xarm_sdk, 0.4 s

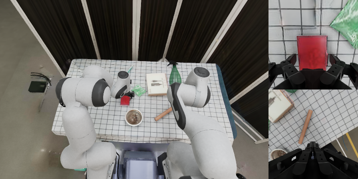R 323 -254 273, 0 -1 -100, -57 -82 1, 1. L 475 112 19, 0 -1 -100, -5 -100 1, 85. Camera -86 44 1150, 49 0 -87, 2 -100 1
right.set_servo_cartesian([322.8, -254.0, 273.3, 179.6, -0.1, -34.6])
right.set_gripper_position(14)
left.set_servo_cartesian([475.3, 112.2, 18.7, 179.5, -0.3, -2.6])
left.set_gripper_position(848)

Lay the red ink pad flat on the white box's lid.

right.set_servo_cartesian([322.9, -254.1, 273.3, 179.6, 0.0, -34.6])
right.set_gripper_position(2)
left.set_servo_cartesian([476.5, 110.3, 19.7, 179.7, -0.6, -1.4])
left.set_gripper_position(850)
